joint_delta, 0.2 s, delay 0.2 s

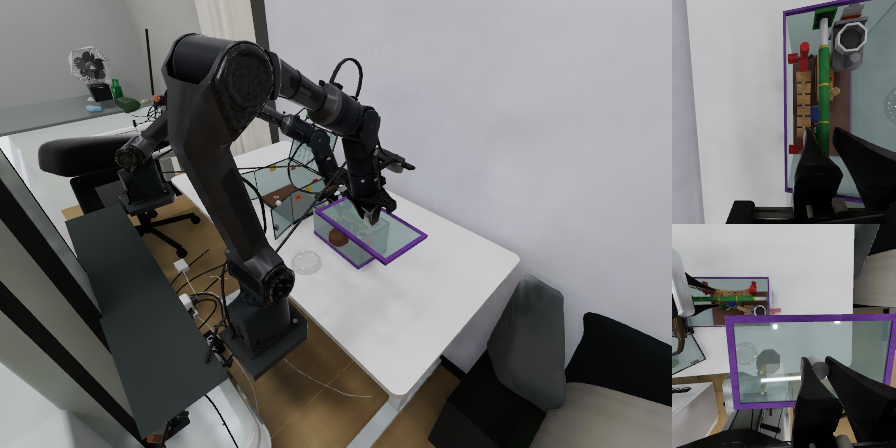R joints 4 81 -47 -3 45 12, 281 -283 254, 24 -2 -97, -7 -100 0, 22. L joints -36 146 -111 -19 41 71, 413 -76 105, 12 -38 -92, -99 7 -16, 30. Camera -149 -625 653, 55 57 -61, 72 -69 0

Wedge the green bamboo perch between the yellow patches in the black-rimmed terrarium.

R500500500500500500478 L501503497501508499499
